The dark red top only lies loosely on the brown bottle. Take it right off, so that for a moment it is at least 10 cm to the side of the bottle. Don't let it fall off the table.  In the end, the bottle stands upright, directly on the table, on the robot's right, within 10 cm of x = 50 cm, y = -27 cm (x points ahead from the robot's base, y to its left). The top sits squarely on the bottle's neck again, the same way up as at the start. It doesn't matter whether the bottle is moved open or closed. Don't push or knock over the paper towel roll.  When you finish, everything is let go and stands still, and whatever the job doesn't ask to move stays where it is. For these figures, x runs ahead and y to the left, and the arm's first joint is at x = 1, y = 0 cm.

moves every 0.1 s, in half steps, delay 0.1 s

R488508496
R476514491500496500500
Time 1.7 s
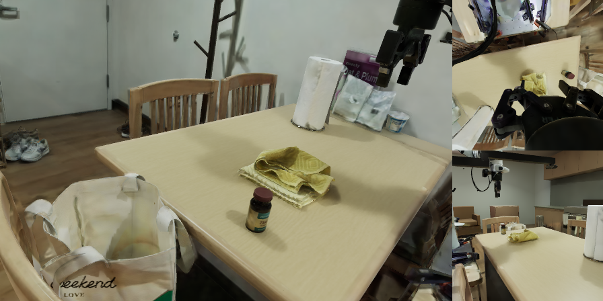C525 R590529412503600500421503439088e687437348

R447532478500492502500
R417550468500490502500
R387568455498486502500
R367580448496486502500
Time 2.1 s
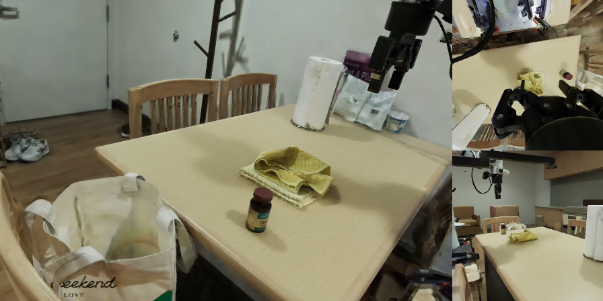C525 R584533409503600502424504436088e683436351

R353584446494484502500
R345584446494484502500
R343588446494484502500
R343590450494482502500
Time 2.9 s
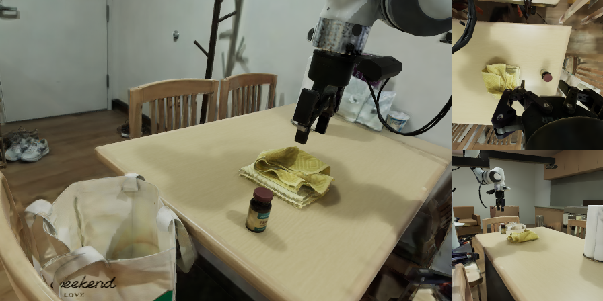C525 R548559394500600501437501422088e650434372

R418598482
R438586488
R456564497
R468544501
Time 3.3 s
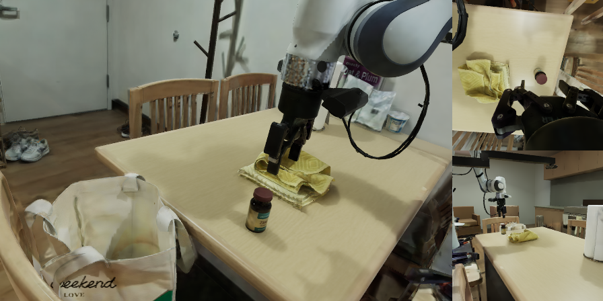C525 R538574390501600500439500421088e635440381

R476522505
R480508507
R482498507
R484496508
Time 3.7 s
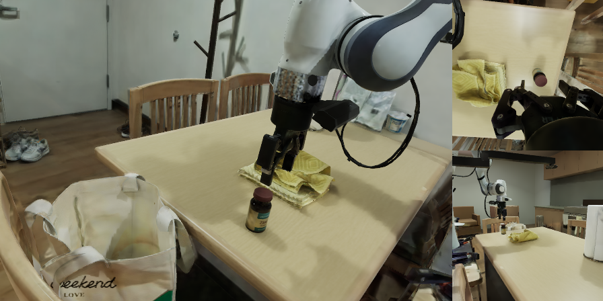C525 R537579389501600499439499421088e631443384

R486496508
R488498508
R490498506
R494500504
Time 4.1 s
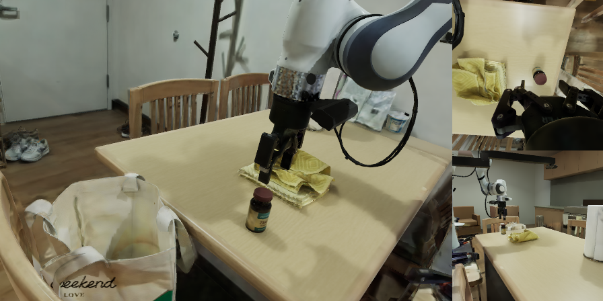C525 R535578390500600500439500421088e631443384

R496502502
hold
hold
hold
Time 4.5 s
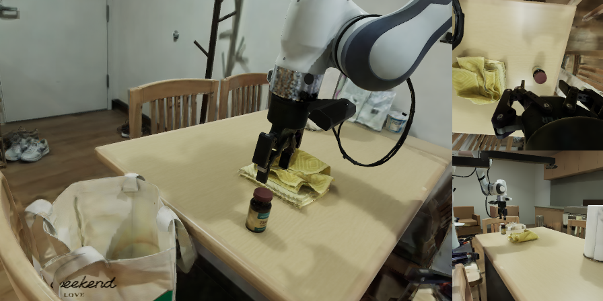C525 R535578390500600500439500421088e630443384

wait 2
R498512498500498500492
R494524498500498500492
R492546498500500500486
R490564498498500500492
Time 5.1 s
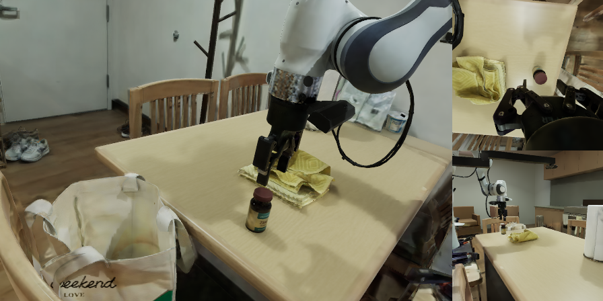C525 R534580390500600501439501421078e629444385

R490560498498500500486
R492550498498500500492
R492530500500500502494
R492514500
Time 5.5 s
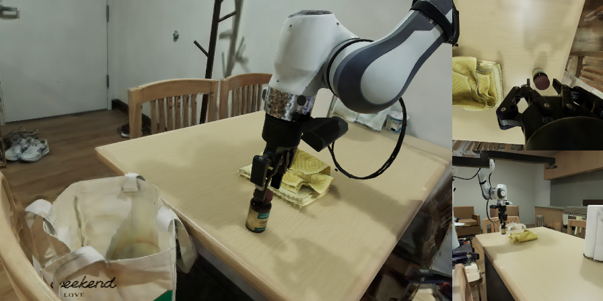C525 R534588390501600500439501420063e624447387

R494502500
R496498500
hold
hold
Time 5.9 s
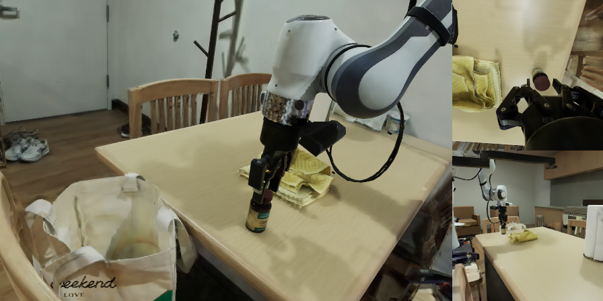C525 R533589390500600500439500420063e623448388

hold
R500500500
R500500500500500500460
R502500500500500500460
R502500500500500500460
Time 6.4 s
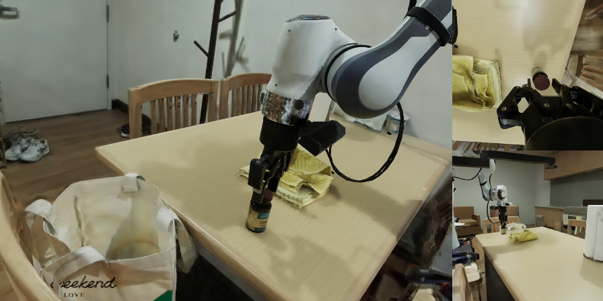C525 R533589390500600500439500420054e623448388

R502500500500500500460
R502500500500500500460
R502500500500500500460
R502500500500500500460
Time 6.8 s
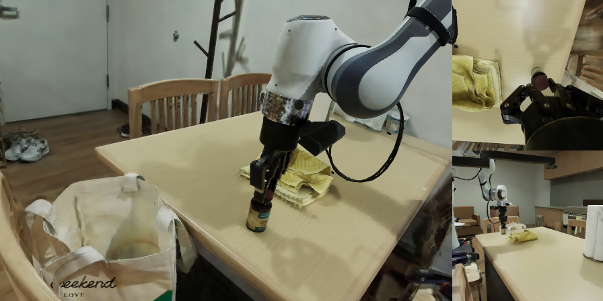C525 R533589390500600500439500420041e623448387

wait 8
R502492500
R502486500
R502464500
R504444502
R519428521
R541420537
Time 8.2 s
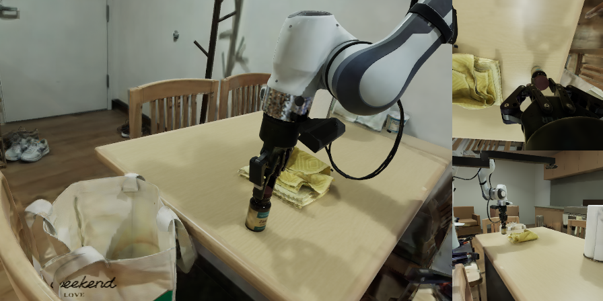C525 R532587391498600501439500421041e625447387

R574434570496500494490
R597452593496498494490
R609468605496498494490
R613476605496498496490
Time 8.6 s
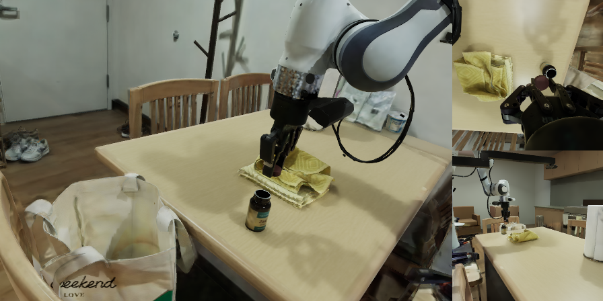C525 R538579402498600502438501421041e632442386

R600480587
R584480570
R561482546
R543484529
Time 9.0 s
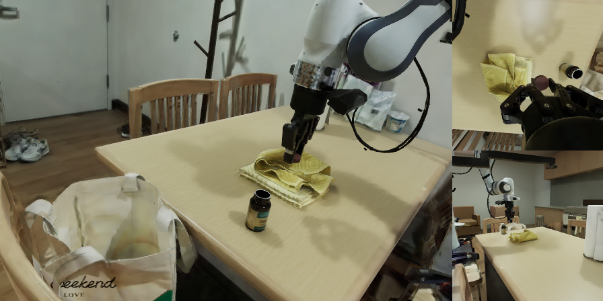C525 R552578417501600502438502421041e639439386

R526486511
R514488500
R508490496
R506490496
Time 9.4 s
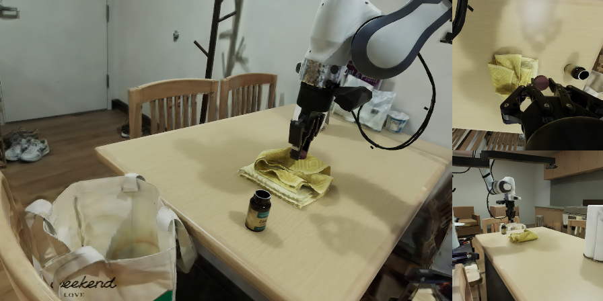C525 R555577420501600502438502421041e641438386

R506492496
R506492496
R506492496
R504494498
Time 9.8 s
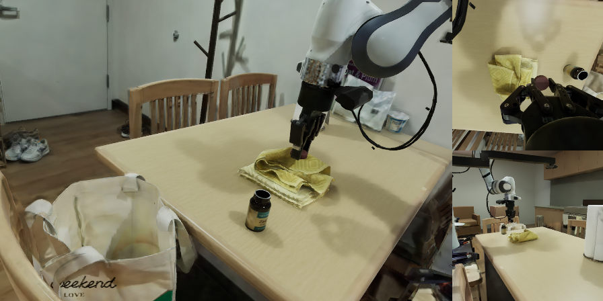C525 R556576420500600501439501421041e642438385

R502496496
hold
hold
hold
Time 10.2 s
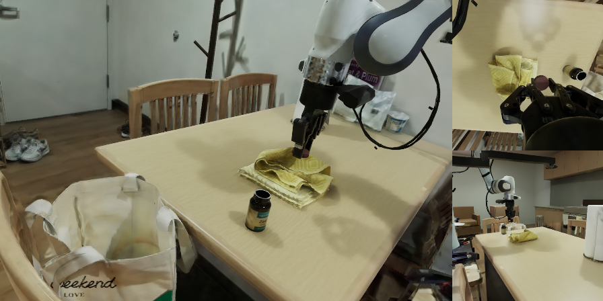C525 R556575420500600500439500421041e643438384

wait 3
R490502492
R483502481
R459502453
R440502428
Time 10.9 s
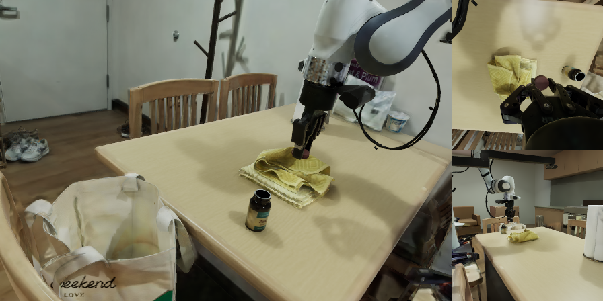C525 R556575418500600500440500420041e642438384

R417502404
R401504389
R403508395
R411512409
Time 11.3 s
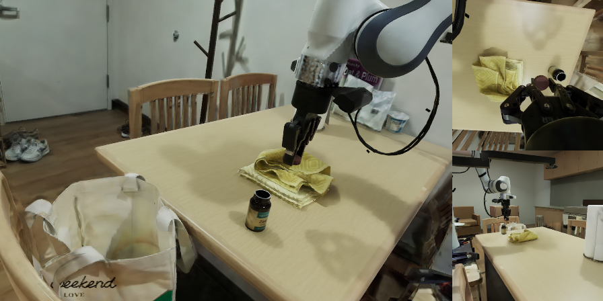C525 R546574404497600500440498420041e640438382

R428524432500502492490
R439532450500502492490
R455544469502502492490
R466552483502502492490
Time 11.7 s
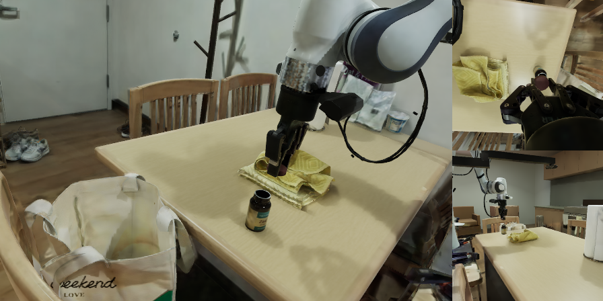C525 R537575392497600499440497420041e634441383

R476554493502502492490
R480552501504502494490
R482544505504502496490
R482538507
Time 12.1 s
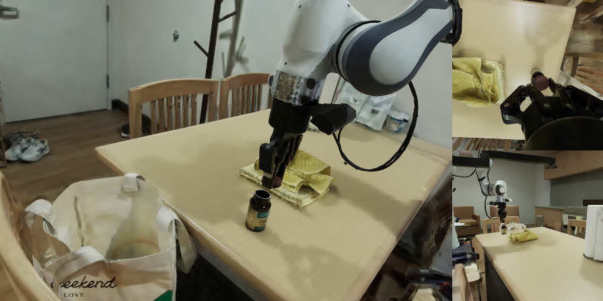C525 R535581389499600498440498420041e630444385

R482530505
R482522505
R484516506506502498490
R484514508506502498490
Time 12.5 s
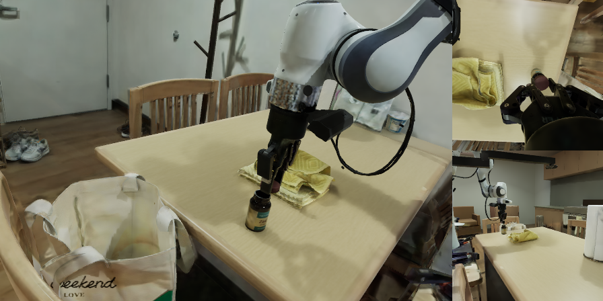C525 R535583389499600498440498420041e628445386

R484514508506502498490
R486514506
R490512502
R496506502
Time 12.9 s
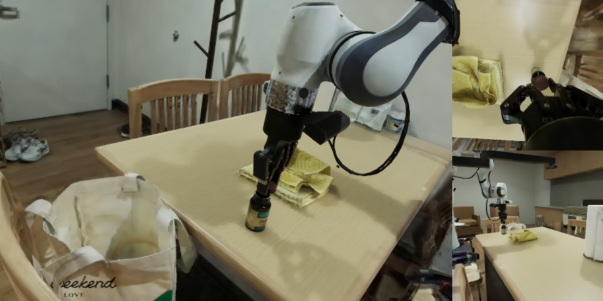C525 R533585390499600500439500420041e626446386

hold
R502496502
R504496502
R506496500
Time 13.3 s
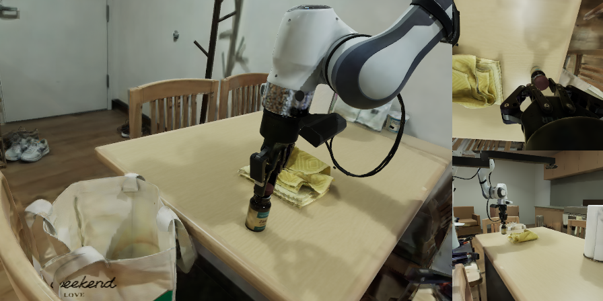C525 R532586390500600500439500421041e625447387

R506496500
R506496500
R506496500
R506496500
R506496500
R504496500
R504496500
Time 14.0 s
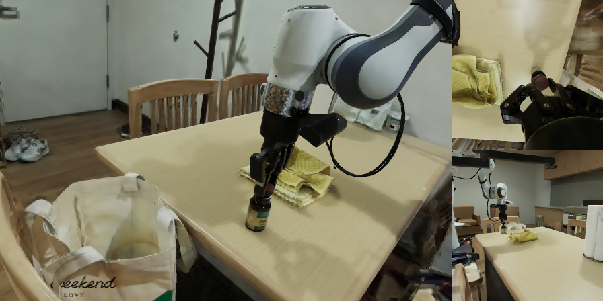C525 R533586390500600500439500421041e625447387

R502496500
R502496500
R502496498
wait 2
R504502498
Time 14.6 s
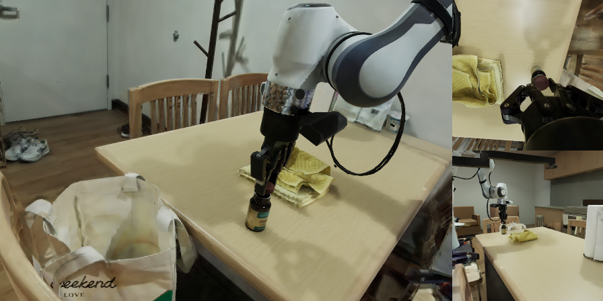C525 R533585390500600501439501421041e625446386

R504502498
R504502498
hold
hold
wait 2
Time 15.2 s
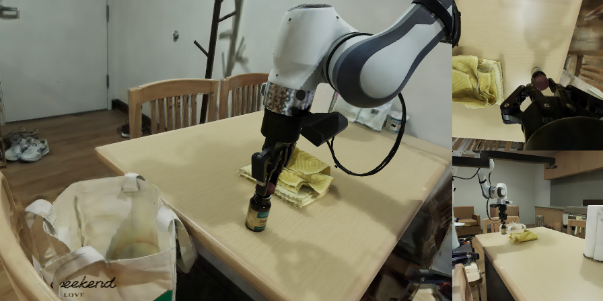C525 R533585390501600500439501421041e625446386

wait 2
R496502502
R494504502
R494506502
R494508502
R494510502
R494512502
R494514502
R494516502
R492520502
R492522504
R490528504
R490532504
R488536504
R486534504
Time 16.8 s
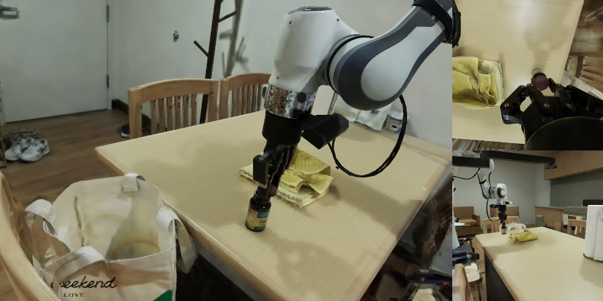C525 R534586390501600500440501420041e625447386

R486528504
R486524504
R486520504
R486520506
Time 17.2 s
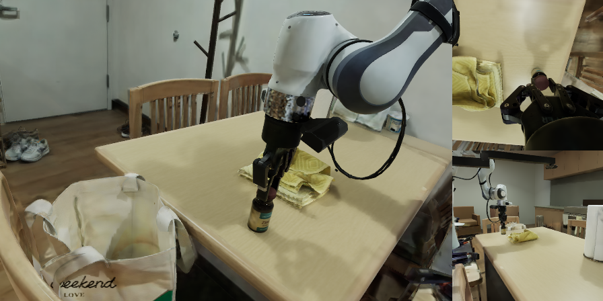C525 R534588390501600500440501420041e624447387

R486520506
R486518504
R488512502
R500500500
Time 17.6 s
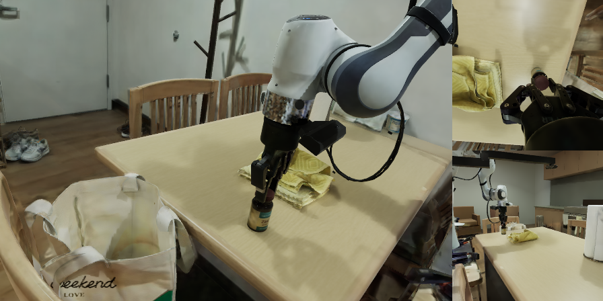C525 R534589390500600500439500420041e623448388

R500500500
hold
hold
R500500500500500500529
R500502500500500500529
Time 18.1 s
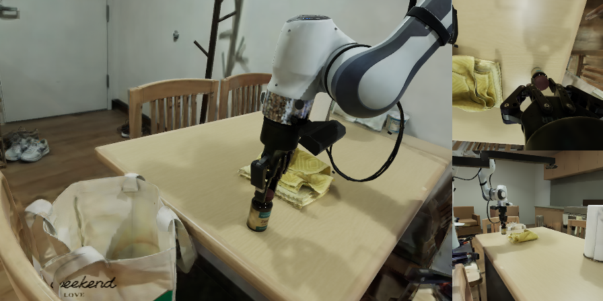C525 R533589390500600500439500421041e623448388

R500514500500500500529
R500526500500500500521
R498544500500500500511
R498556500
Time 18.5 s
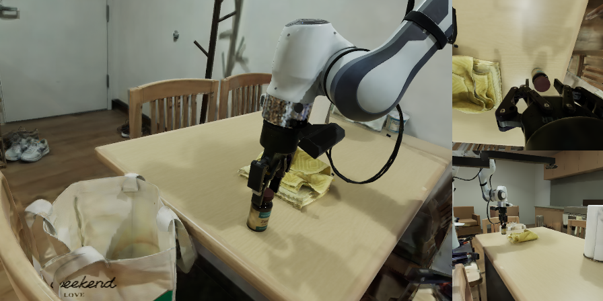C525 R534592391500600500439500421069e622449388

R496552500
R494542500
R490522500
R488506502
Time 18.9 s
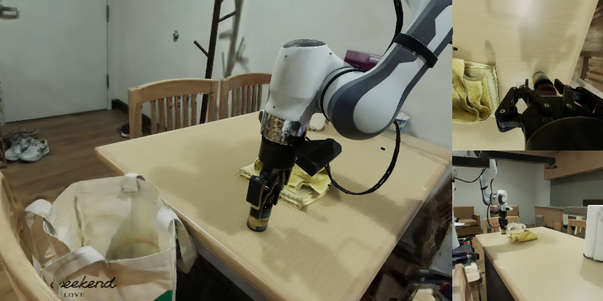C525 R535600390501600500439500421070e618453390

R488498502
R490494502
R494496502
hold
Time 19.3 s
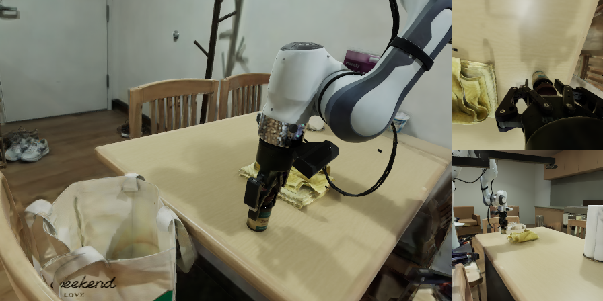C525 R533600390500600500439500421070e617454390

R500500500500500500460
R502500500500500500460
R502500500500500500460
R502500500500500500460
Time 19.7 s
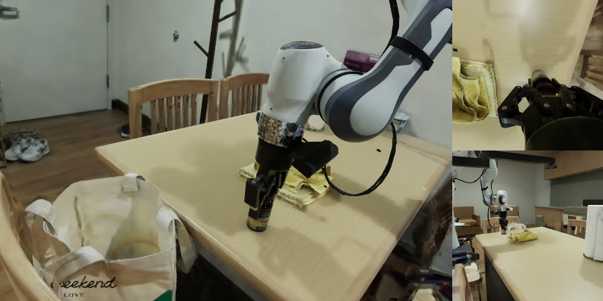C525 R533600391500600500439500421052e617454390

R502502500500500500460
R502502500500500500460
R502502500500500500460
hold
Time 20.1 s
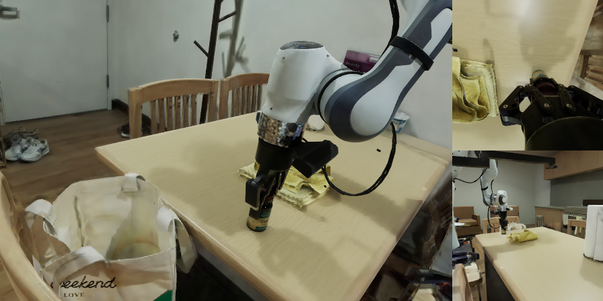C525 R533600391500600500439500421048e618453390

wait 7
R502484500
R502466500
R504424502
R506380504
R529344525
R553322546498500498490
R590350581498502496490
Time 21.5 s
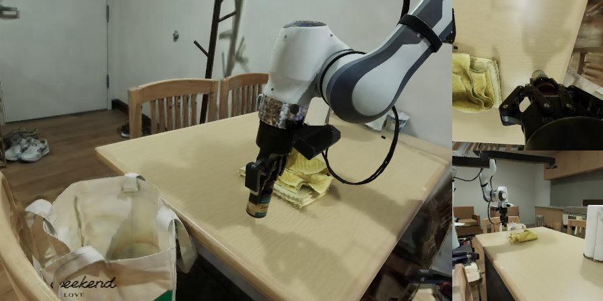C525 R532589393499600501438500421048e623449388

R619388603
R639434616498504496490
R645464618496506498490
R643478618496508498490
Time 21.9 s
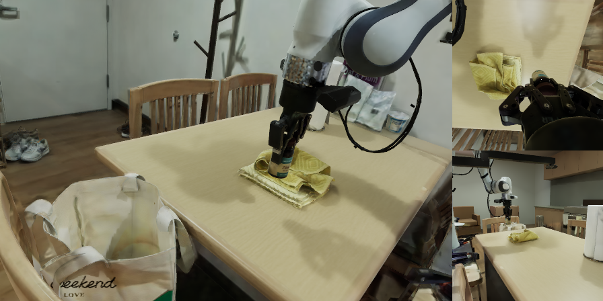C525 R545574410500600502436501423048e637440385

R635480618496510500490
R627478618498510502490
R623478618498510504490
R619478619498510506490
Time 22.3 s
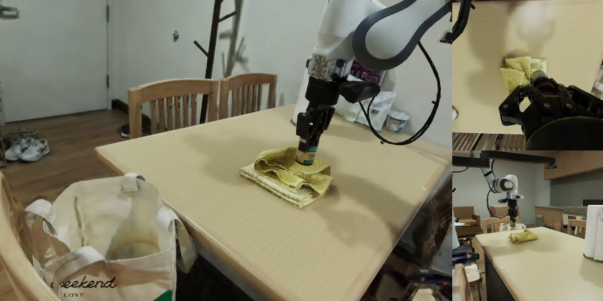C525 R564575430503600501431502428048e645437385

R617480619498512506490
R615480619500512506490
R613482619500512506490
R611482619500510506490
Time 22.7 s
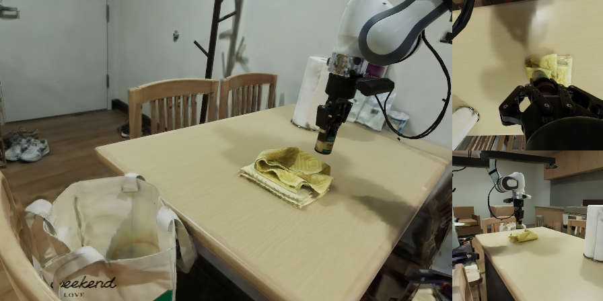C525 R583574451503600501425503433048e650436388

R609482619498510506490
R605482623498510506490
R600484627498508506490
R596488631498506506490
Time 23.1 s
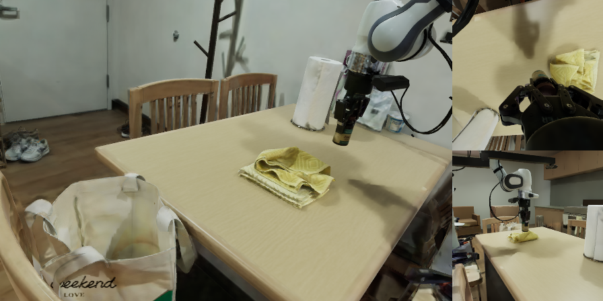C525 R602573469503600501421503439048e653436392

R594492633496506506490
R592508633494504506490
R590522633494502506490
R573554612494498504490
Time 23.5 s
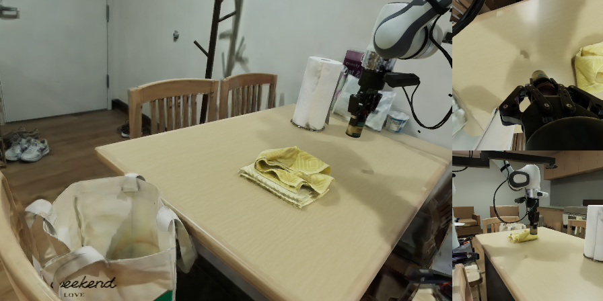C525 R619573489502600503418503443048e655439399

R553580592494496504490
R524592563494496506490
R503594544496496506490
R489580530498498506490
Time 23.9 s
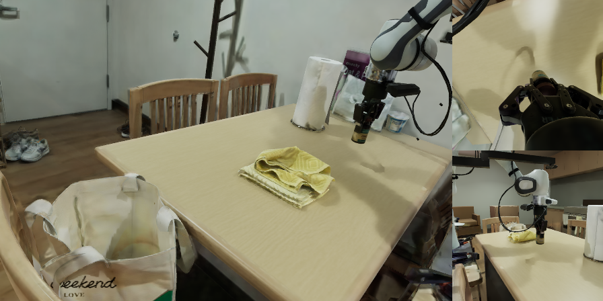C525 R630584500503600501418503443048e653445411

R483564524500498508490
R483546520500498508490
R483534518500498508490
R484524516500498508490
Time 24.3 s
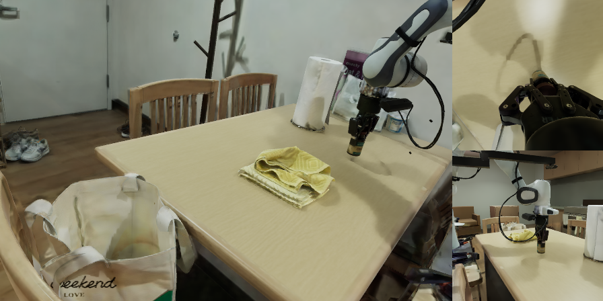C525 R631596502504600500418503443048e651451419

R482518513500498508490
R482514513500498508490
R482510513500498508490
R482506511500498508490
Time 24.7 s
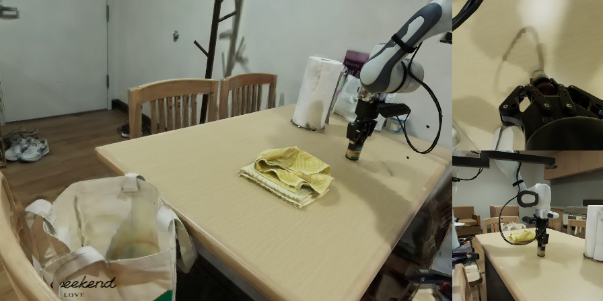C525 R631600502504600500418503443048e650453421

R482504511500498510490
R482504509500498510490
R484504510500498508490
R484504508500498508490
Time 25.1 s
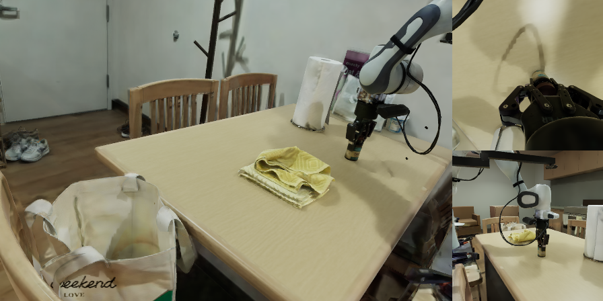C525 R630600502504600500418503442048e650454422

R484504508500498508490
R484504508500498508490
R484504508500498508490
R486502506500498508490
R492502506
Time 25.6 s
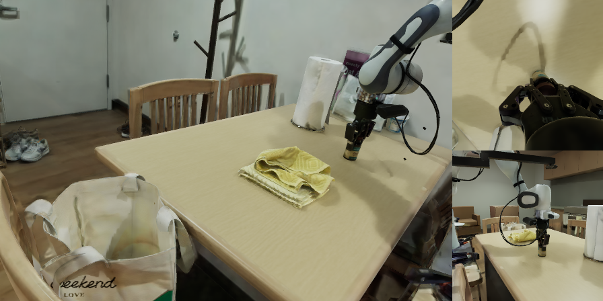C525 R629600503502600500419502442048e650454422

R496502502
hold
hold
hold
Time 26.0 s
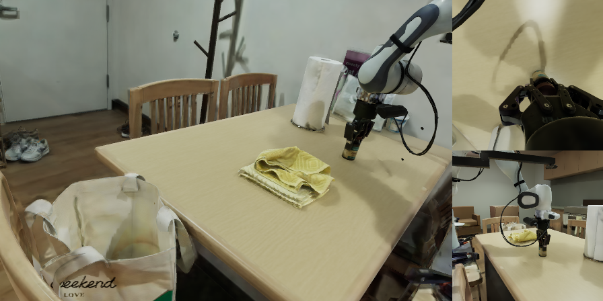C525 R629601504500600500419500442048e651454423

R500500500500500500540
R502500498500500500540
R502492498500500500540
R502480500500500498532
